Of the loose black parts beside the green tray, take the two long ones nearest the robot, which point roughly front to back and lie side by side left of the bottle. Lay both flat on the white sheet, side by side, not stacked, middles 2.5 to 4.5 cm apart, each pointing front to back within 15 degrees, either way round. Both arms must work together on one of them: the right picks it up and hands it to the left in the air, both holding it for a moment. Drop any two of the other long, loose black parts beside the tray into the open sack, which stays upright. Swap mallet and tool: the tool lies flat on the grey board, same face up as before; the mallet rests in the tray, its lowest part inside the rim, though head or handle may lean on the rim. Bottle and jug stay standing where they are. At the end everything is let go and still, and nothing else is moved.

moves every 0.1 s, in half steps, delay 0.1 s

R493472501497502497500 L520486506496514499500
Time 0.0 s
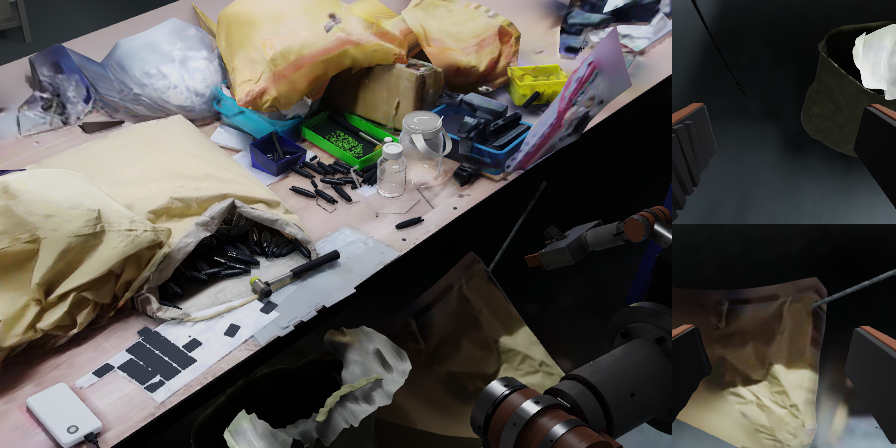C537 R621853689448566554572500569072e715811597 L457856520446567551570502571072e548810424 E500543

R484446496493504496500 L537464514493528499500
R476406501492506494500 L558444521492542497500
R472388500489508492500 L576434525489554497500
R463372506490508493500 L581428527487560496500
R463372503489508494500 L584428527487560496500
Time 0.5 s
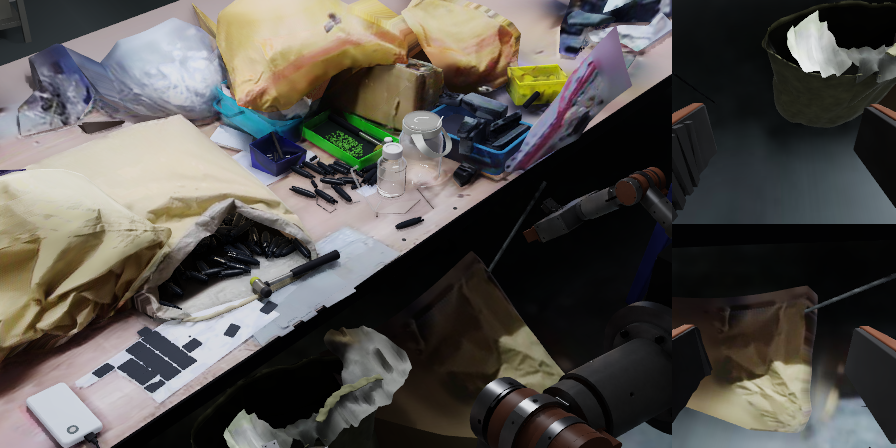C537 R618833690456574552576499565072e701809603 L473845526470573561591503541072e530804414 E500543

R465370504489508494500 L579428534487560499500
R465372504490508493500 L578432538486558500500
R466372503489508492500 L578436544487558501500
R463368503489508492500 L578438549490560504500
R467384504492506494500 L575442555490560504500
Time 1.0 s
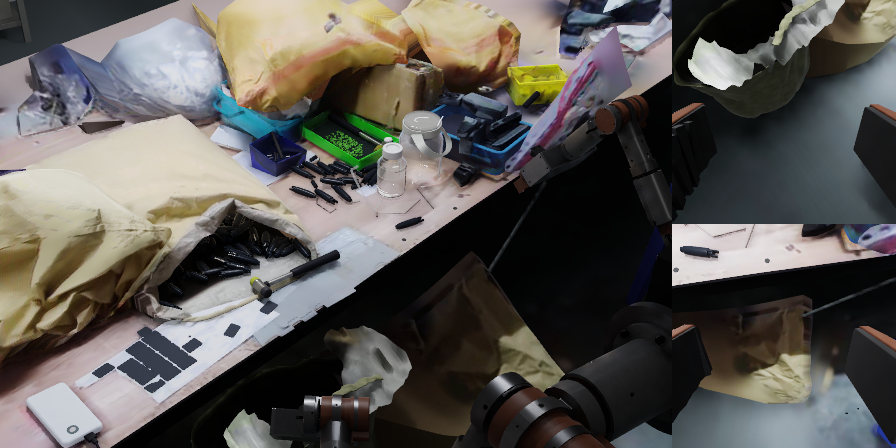C537 R610800691467583546582500558072e674796621 L496829535506582558599503485072e500788419 E500543

R475402503493506496500 L574444562490558504500
R480428500493504496500 L572448569493560507500
R483446500497502497500 L572450575493560507500
R492476497 L573454579492558508500
R496494496 L571456579493558510500
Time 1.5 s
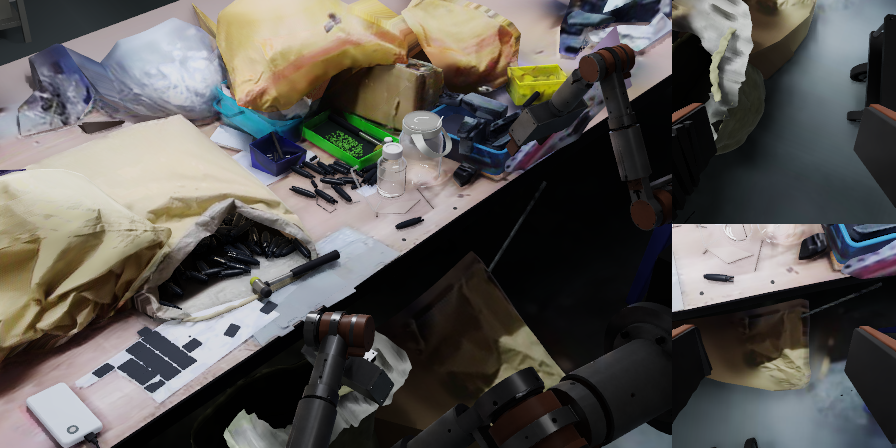C537 R605779693473586543584500554072e658780632 L517818551531587538575502434072e488775449 E500543

R499502493 L569454581496560510500
R499504493 L575456581494558508500
R499504496 L565462571494550508500
R499504496 L557464562496544507500
R500504494 L541474544497532506500
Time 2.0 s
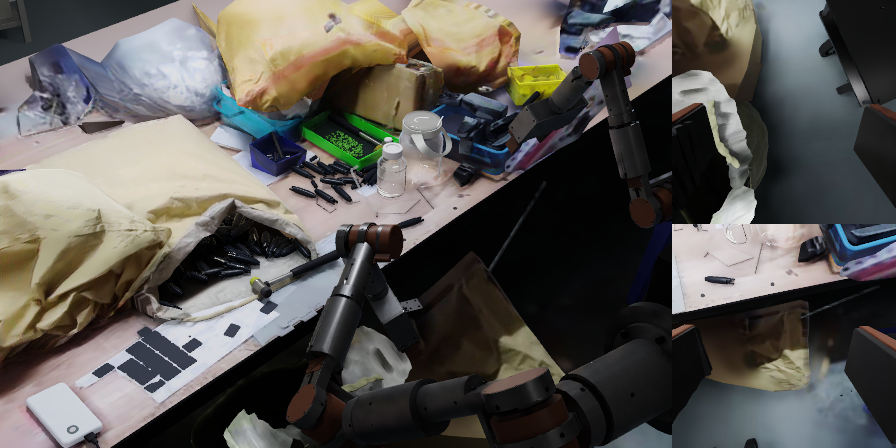C537 R605779693473586544584500554072e658780632 L536808571538592513531501405072e494762486 E500543

R500504494 L528482531499522504500
R499502493 L513490516500512503500
R499502493 L504494504
R500504494
R500504494
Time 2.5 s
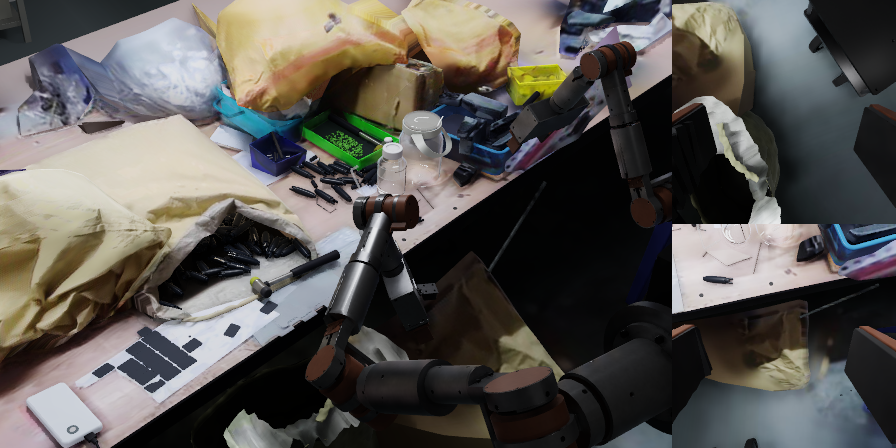C537 R606779693473586544584500553072e659779632 L541805576538592507517500401072e500756498 E500543

R499504496
R499502496
R499502493
R499504493
R500504494
R500504494
R497504494
R497502494
R500502494
R500504494
R500504494
R499504493
R497504494
R499502496e506500506
R500502494
R500504494
R499504493
R500504494
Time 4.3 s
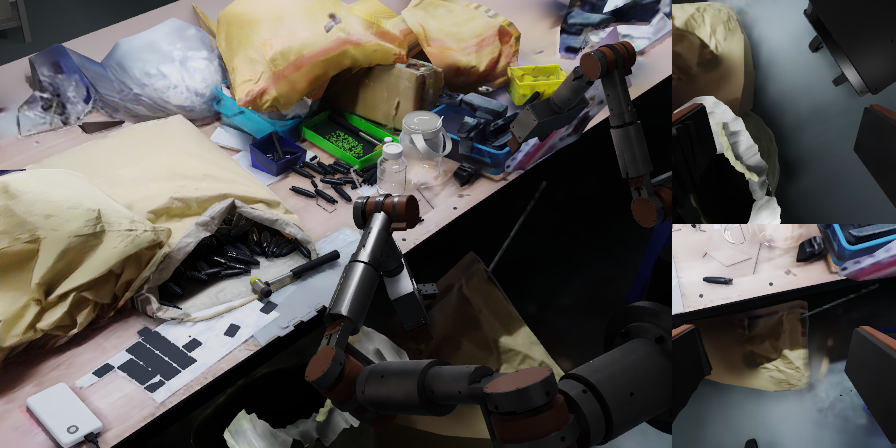C537 R605779693473586544584500553072e659779633 L541805576538592507517500401072e500756498 E500543

R500504494
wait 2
B505500501
B510500501
B515500502
B518500502
B519500502
B519500502
B519500502
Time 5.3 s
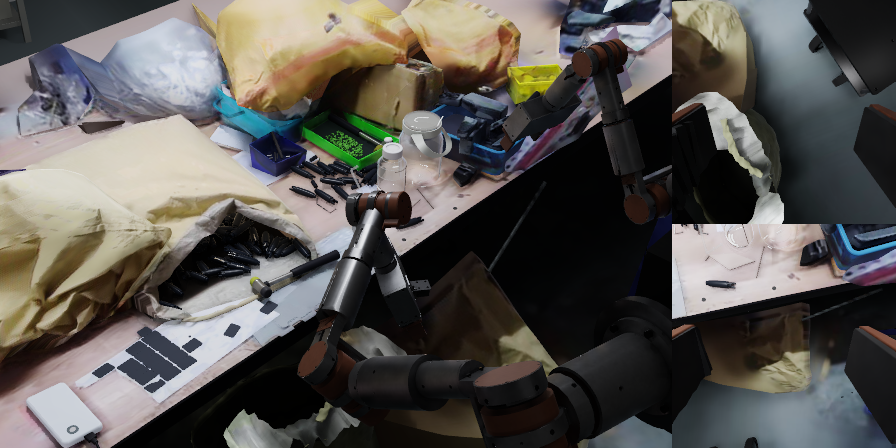C537 R602779696473586543584500554072e655780636 L538805579537592507517500401072e497756500 E500543

B519500502
B519500503
B519500503
B519500502
B519500502
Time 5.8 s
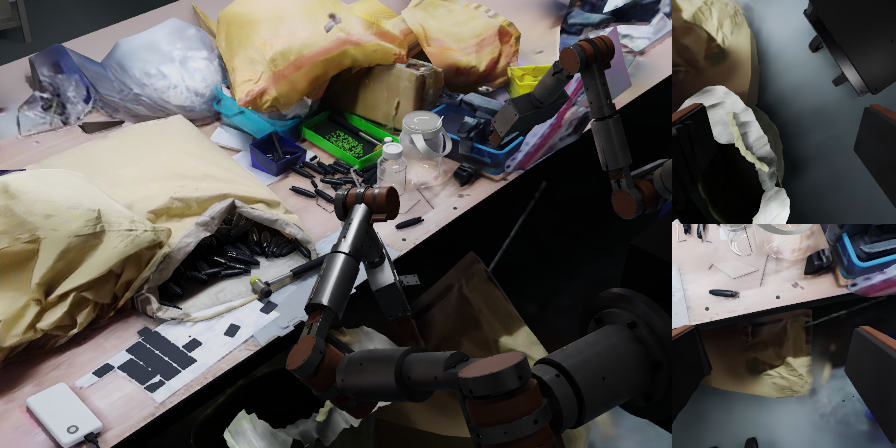C537 R596779700473586543584500554072e650780641 L533805583537592507517500402072e492756504 E500543

B519500502
B519500502
B519500502
B519500502
B519501503
